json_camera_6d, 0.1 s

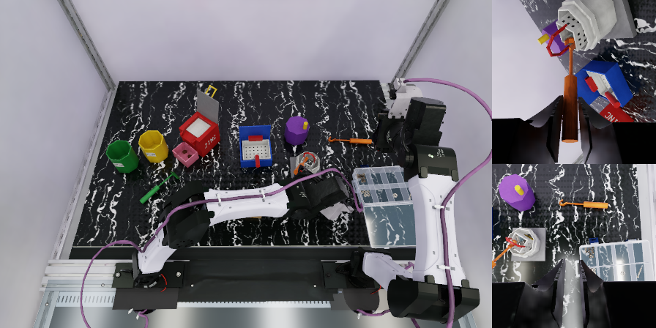R 347 -71 808, 1 -41 91, 100 -1 -1, 11. L 165 22 909, 27 -31 91, -49 77 41, 16. Camera 952, -1 -51 -86
{"right": {"position": [0.347, -0.071, 0.808], "rotation": [-0.008, -0.914, -0.406, 1.000, -0.005, -0.008], "gripper": 0.011}, "left": {"position": [0.165, 0.022, 0.909], "rotation": [0.833, 0.551, -0.056, -0.485, 0.775, 0.406], "gripper": 0.016}}

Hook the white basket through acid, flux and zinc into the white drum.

{"right": {"position": [0.347, -0.072, 0.808], "rotation": [-0.008, -0.913, -0.407, 1.000, -0.005, -0.008], "gripper": 0.010}, "left": {"position": [0.165, 0.019, 0.897], "rotation": [0.835, 0.547, -0.068, -0.473, 0.774, 0.421], "gripper": 0.000}}
